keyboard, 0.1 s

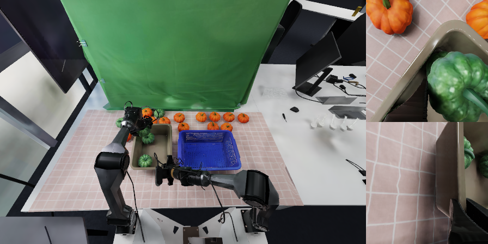R -85 765 291, -52 74 43, -6 -53 84, 12. L -222 724 507, -2 97 22, 76 -13 63, 77. Camera 852, 2 78 62, 100 -3 0

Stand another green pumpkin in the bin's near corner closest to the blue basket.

R> x6 L> d2 s3 x5
